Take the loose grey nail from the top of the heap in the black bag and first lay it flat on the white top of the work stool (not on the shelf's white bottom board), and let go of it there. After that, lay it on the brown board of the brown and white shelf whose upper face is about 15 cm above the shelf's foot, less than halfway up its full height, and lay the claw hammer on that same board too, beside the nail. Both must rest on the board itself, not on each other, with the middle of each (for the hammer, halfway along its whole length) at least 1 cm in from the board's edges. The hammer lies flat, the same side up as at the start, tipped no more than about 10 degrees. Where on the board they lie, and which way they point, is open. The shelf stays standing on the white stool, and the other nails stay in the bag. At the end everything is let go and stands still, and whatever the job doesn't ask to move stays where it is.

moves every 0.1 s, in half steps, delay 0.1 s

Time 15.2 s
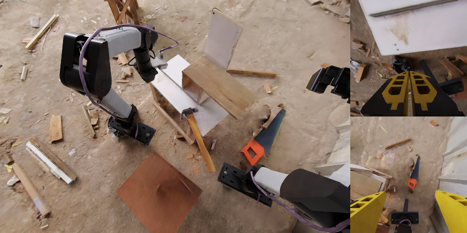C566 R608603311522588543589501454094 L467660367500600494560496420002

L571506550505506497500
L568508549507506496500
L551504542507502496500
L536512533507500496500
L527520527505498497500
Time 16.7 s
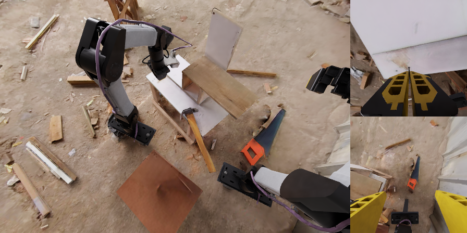C566 R608603311522588543589501454094 L479666374500600497555497417002

L510514506
L510514506
L510514506
L509514505
L509512505
L507510505
L505508506
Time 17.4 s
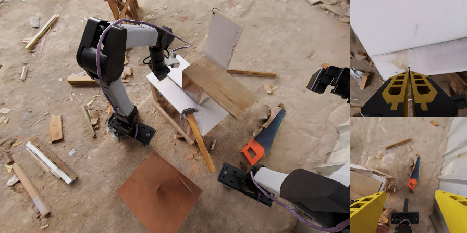C566 R608603311522588543589501454094 L480667374500600497555497417002

L504508505
L504508505
L504508505
L504508505
L504508505
L504506505
L504502503
hold
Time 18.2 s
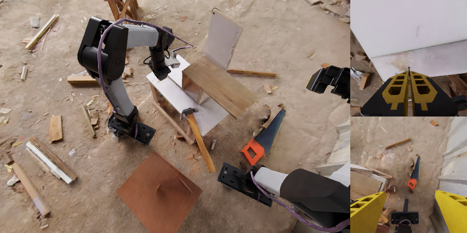C566 R608603311522588543589501454094 L480668375500600497556497417002

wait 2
L503506501
L503512501
L502514499
L500518500
L500518500
L501516502
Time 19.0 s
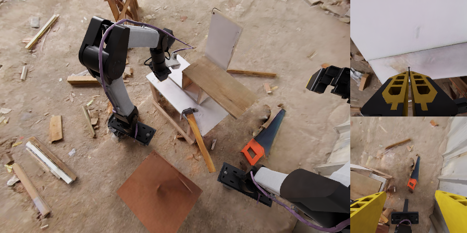C566 R608603311522588543589501454094 L480670375500600497556497417002

L500516500
L501516502
L500518500
L500518500
L500518500
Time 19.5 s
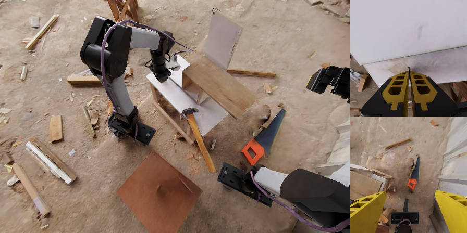C566 R608603311522588543589501454094 L480673375500600497556497417002

L501518502
L500500500
L500500500
L500498500
L501496502
L501494502
L501492502
L499492503
L499492503
L501490502502500499516
L501488502502500499516
L501484502502500499510
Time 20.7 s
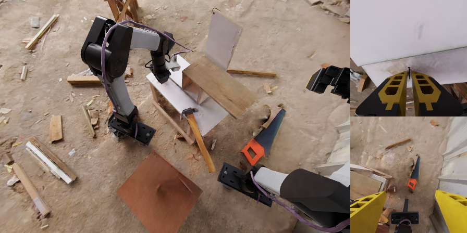C566 R608603311522588543589501454094 L480673375500600497556497417012

L501480502
L501466502
L501452502
L503454505
L504460507
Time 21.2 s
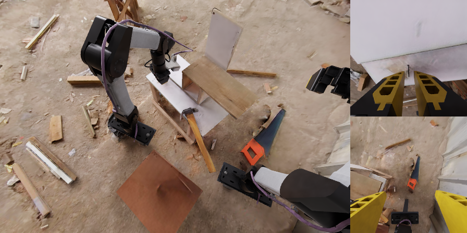C566 R608603311522588543589501454094 L480672374500600496556497417017

L502470504
L501476502
L503476505
L503476505
L504476507
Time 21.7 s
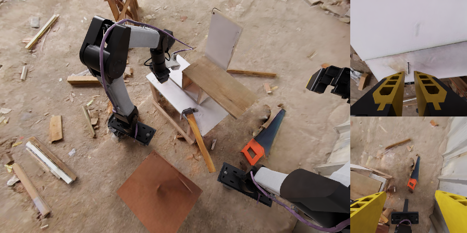C566 R608603311522588543589501454094 L480670374499600495556497417017

L504476507
L504476507
L504476507
L504476507
L504478507
L503486505
L501496502
hold
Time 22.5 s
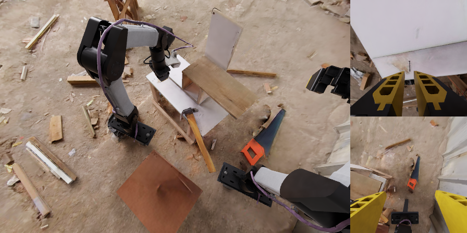C566 R608603311522588543589501454094 L480667375501600498556498417017

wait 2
L500508500
L502514499
L502518499
L502524499
L501528497
L499532494496498502500
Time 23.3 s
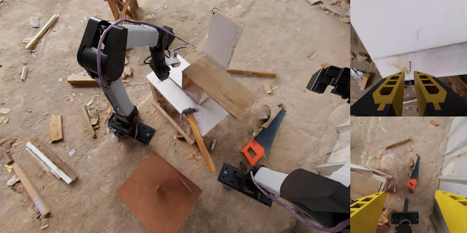C566 R608603311522588543589501454094 L481667376501600499556498417017

L498536492
L498538492
L498542492
L497544490
L498544492
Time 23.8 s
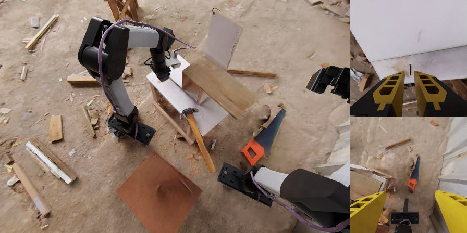C566 R608603311522588543589501454094 L481669376502600499556499417017

L497542490
L498542492
L496542493
L496542493
L496542491
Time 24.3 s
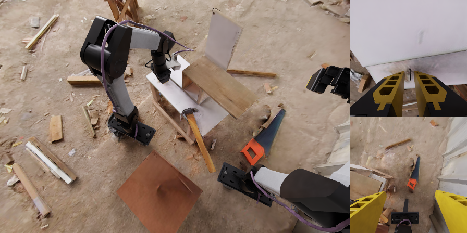C566 R608603311522588543589501454094 L481673376502600499556499417017

L496542491
L500500500500500500500
hold
L500500500
hold
L501500502502500499488
L501500502502500499488
L501500502502500499495
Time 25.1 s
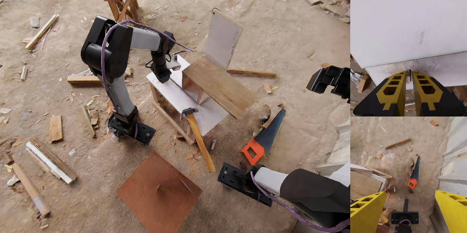C566 R608603311522588543589501454094 L481673376502600499556499417006

hold
hold
hold
hold
hold
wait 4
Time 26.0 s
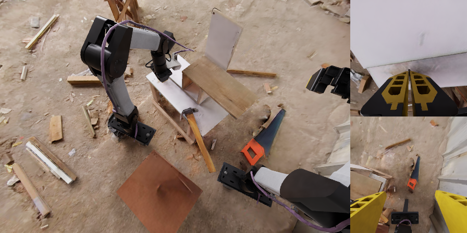C566 R608603311522588543589501454094 L482673376502600500556499417002

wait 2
L498472496501512502500
L498444492501522502500
L497408490504536503500
L498382492505546502500
L497374490504552505500
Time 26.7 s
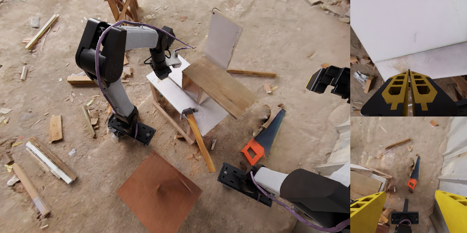C566 R608603311522588543589501454094 L482664376504600503549501413002

L493378481502554508500
L496390473501556511500
L500400469499556512500
L513412467499556512500
L525420470501556511500
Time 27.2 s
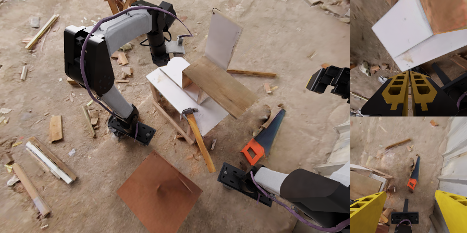C566 R608603311522588543589501454094 L486640376506599509520508402002

L542434468501556511500
L551446468503554510500
L564464471503550510500
L570482475501546511500
L557496484499534512500
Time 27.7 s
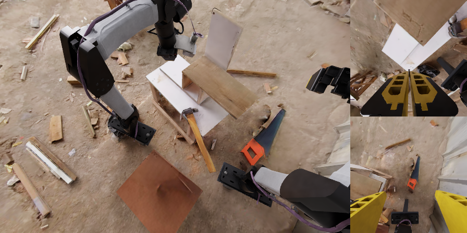C566 R608603311522588543589501454094 L500626369509599512483514402002

L560502486501532511500
L565502488503532510500
L568500489504532507500
L571504490504532507500
L561504493504528507500
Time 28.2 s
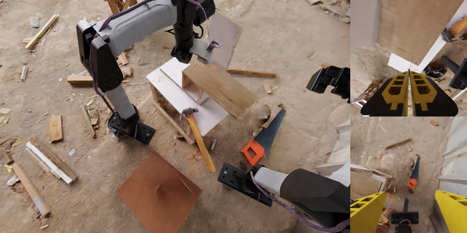C566 R608603311522588543589501454094 L514625364509599512463515408002

L557506494504526507500
L547506497504522507500
L531508500504516507500
L520516504501510506500
L512524505501506506500
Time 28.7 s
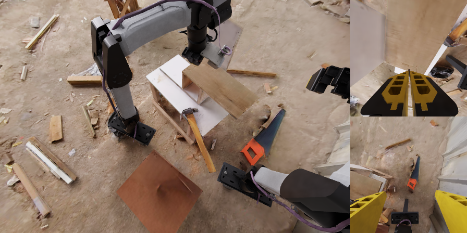C566 R608603311522588543589501454094 L522625362510599513452516414002

L510530506501506506500
L510536506501506506500
L509538505499506507500
L512536505501504506500
L512534505500504504500
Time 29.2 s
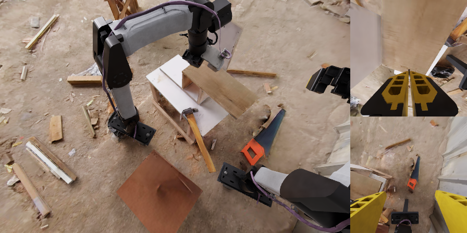C566 R608603311522588543589501454094 L523628362509599513450516415002

L510530506500504504500
L508524507
L508518507
L505518506
L504518505498502505500
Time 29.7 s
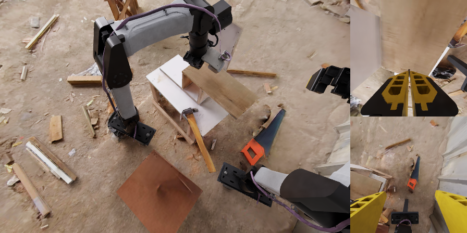C566 R608603311522588543589501454094 L523630362510599513450517415002

L504518505499502507500
L504518505499502507500
L504518505499502507500
L504518505498502505500
L504518505498502505500
L504516505
L502512504
L502512504
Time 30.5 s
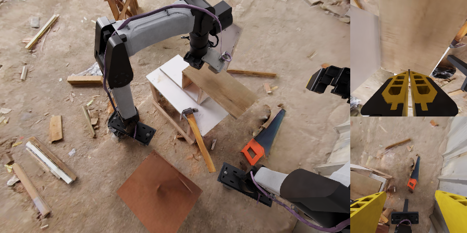C566 R608603311522588543589501454094 L524630362509599513450516415002

L502512504
L502512504
L502512504
L502510504
L502508504
L501504502
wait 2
